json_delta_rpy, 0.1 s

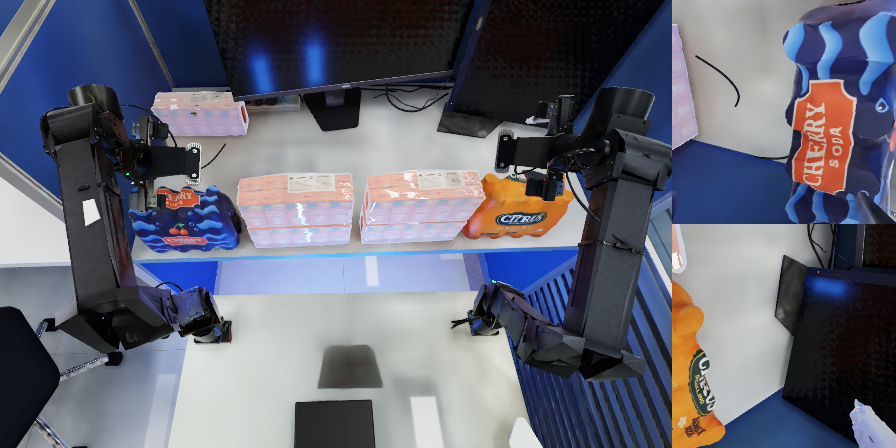R 251 -344 309, 70 0 -71, 71 -1 70, 87. L 251 358 251, 42 -3 -91, -91 2 -42, 87. Camera -181 38 828, 47 -2 -88, -3 -100 1

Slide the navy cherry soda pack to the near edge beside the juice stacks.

{"left": {"position": {"x": 0.1, "y": -4.6, "z": 15.2}, "rotation": {"roll": 0.3, "pitch": -5.0, "yaw": 0.3}, "grip": 1.00}}
